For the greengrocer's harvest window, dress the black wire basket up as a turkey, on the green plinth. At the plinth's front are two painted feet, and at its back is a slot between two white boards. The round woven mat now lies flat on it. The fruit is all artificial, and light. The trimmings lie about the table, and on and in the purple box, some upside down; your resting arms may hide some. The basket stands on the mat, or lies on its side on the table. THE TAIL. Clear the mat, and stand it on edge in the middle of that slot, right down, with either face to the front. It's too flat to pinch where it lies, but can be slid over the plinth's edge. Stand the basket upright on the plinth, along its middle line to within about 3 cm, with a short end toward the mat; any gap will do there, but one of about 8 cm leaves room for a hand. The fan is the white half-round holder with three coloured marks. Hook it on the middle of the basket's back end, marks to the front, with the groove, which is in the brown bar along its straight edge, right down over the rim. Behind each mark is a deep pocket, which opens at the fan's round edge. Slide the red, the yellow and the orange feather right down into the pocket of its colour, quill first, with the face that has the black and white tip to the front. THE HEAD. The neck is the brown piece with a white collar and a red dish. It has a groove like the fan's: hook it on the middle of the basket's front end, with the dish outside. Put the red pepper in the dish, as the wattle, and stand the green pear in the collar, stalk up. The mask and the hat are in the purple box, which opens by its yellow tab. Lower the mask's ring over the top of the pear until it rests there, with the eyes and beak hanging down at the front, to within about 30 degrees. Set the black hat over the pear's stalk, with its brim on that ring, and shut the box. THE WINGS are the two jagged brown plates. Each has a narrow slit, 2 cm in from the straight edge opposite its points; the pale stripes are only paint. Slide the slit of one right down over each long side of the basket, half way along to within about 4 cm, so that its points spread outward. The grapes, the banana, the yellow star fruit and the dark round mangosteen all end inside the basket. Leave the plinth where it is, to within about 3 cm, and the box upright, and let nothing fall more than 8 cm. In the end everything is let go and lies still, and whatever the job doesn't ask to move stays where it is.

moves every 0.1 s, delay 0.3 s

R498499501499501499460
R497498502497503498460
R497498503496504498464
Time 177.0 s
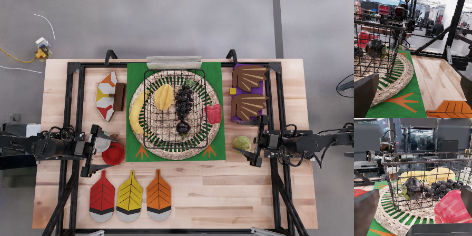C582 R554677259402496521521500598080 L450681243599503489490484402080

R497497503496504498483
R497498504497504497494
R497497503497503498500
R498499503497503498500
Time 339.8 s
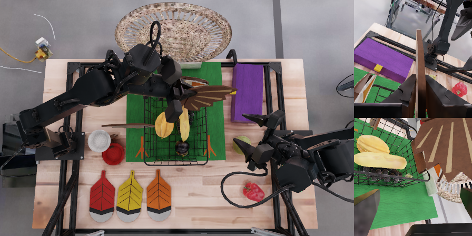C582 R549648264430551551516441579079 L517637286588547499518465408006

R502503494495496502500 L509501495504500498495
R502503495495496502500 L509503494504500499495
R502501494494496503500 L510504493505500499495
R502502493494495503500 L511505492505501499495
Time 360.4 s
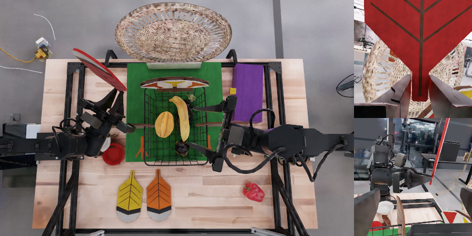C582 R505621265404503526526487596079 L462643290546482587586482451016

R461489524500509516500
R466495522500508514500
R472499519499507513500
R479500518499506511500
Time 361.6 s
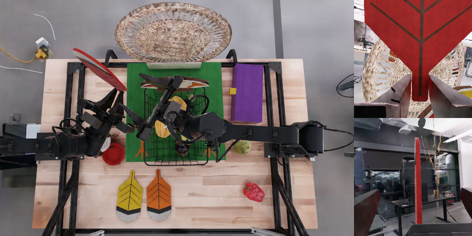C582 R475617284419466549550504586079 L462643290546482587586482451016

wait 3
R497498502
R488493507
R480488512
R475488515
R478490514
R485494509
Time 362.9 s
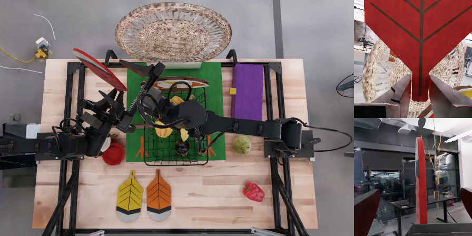C582 R464612291419466549551504586079 L462643290546482587586482451016

hold
R500500500500500501460
R499501501500500500460
R500500500500500500460
R500499500500500500460
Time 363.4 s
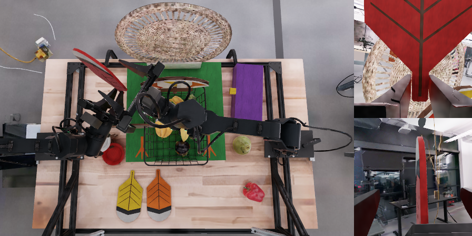C582 R464612291419466549550504586068 L462643290546482587586482451016

R500499500500500500464
R500499500500500500479
R500500500500500500495
R500499500500500500495
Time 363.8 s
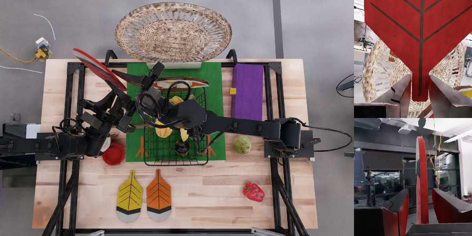C582 R464612291419466549550504586006 L462643290546482587586482451016

R500501500500500500495
hold
hold
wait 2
L500500500500500500518
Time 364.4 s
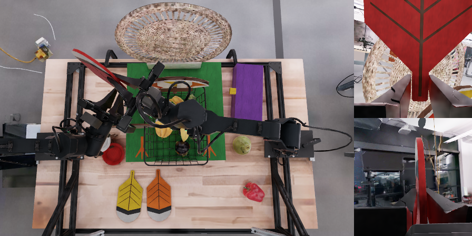C582 R464612291419466549550504586006 L462643290546482587586482451016

L500500500500500500518
L500500500500500500515
hold
hold
hold
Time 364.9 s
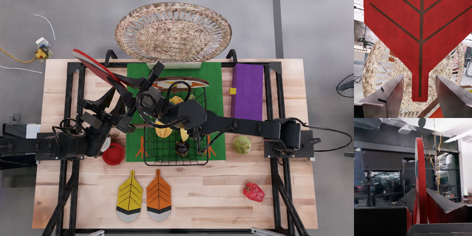C582 R464612291419466549550504586006 L462643290546482587586482451031

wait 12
L494503488
L487505476
L484507471500501501500
L484507472500502502500
L490508477502506506500
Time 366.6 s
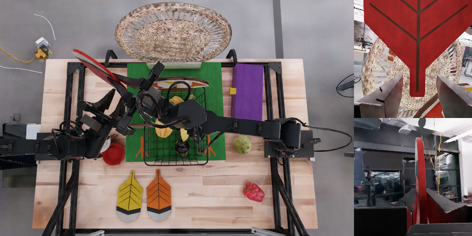C582 R464612291419466549550504586006 L461644287546482587585483451032

L495509482504509510500
L497511485505512512500
L498512483505513514500
L498512483505513514500
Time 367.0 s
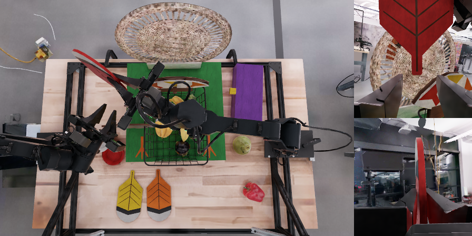C582 R464612291419466549550504586006 L455647276553483583583491445032

L498511483505513513500
L498512484505514513500
L499512484505514514500
L499512485506513514500
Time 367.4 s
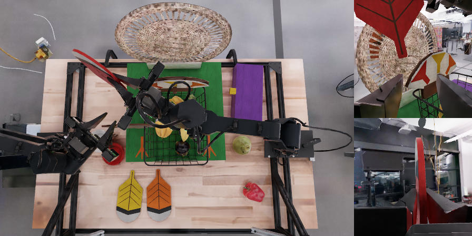C582 R464612291419466549550504586006 L454651270569490571572510431032

L499513484506513513500
L498513484505513513500
L499514484506513514500
L499513485506513514500
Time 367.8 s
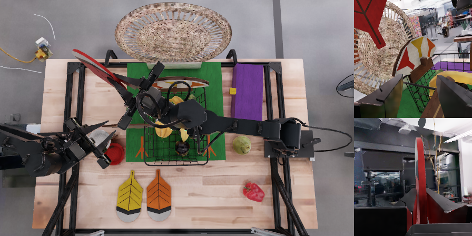C582 R464612291419466549550504586006 L454656264582500557555527421032

L499513484506513513500
L499514484506513513500
L500515484506514514500
L500514484506514514500
